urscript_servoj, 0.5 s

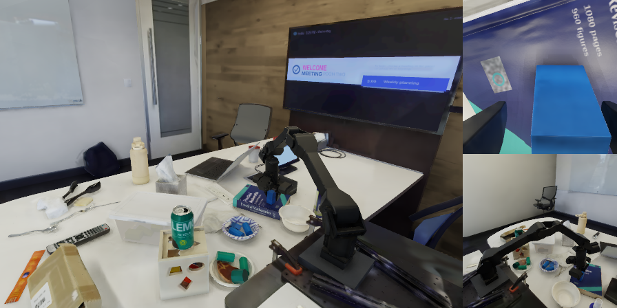R joints -31 155 118 -50 8 -125, 423 -283 80, -1 -14 -99, 100 5 -2, 52. Camera -179 566 636, 68 -65 -33, -68 -73 4
servoj([-0.5452, 2.6993, 2.0623, -0.8642, 0.1315, -2.1763])
rq_move(101)

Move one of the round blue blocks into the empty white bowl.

servoj([-0.5456, 2.6555, 2.0758, -0.9213, 0.1315, -2.1774])
rq_move(102)
